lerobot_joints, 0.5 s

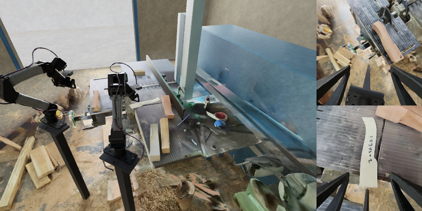R joints 33 137 115 -54 29 62, 477 -77 74, 44 -29 -85, -54 -84 1, 86. L joints 0 48 50 -61 -6 -11, 210 311 207, 51 12 -85, 23 -97 1, 85. Camera -468 -782 832, 72 38 -58, 47 -88 0
{"right_j1.pos": 32.8, "right_j2.pos": 137.3, "right_j3.pos": 114.7, "right_j4.pos": -53.7, "right_j5.pos": 28.6, "right_j6.pos": 61.7, "right_grip.pos": 96, "left_j1.pos": 0.2, "left_j2.pos": 48.5, "left_j3.pos": 50.3, "left_j4.pos": -61.2, "left_j5.pos": -6.5, "left_j6.pos": -11.3, "left_grip.pos": 95}

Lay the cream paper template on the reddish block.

{"right_j1.pos": 31.4, "right_j2.pos": 142.3, "right_j3.pos": 109.2, "right_j4.pos": -42.0, "right_j5.pos": 27.9, "right_j6.pos": 59.3, "right_grip.pos": 96, "left_j1.pos": 0.2, "left_j2.pos": 48.5, "left_j3.pos": 50.3, "left_j4.pos": -61.2, "left_j5.pos": -6.5, "left_j6.pos": -11.3, "left_grip.pos": 96}
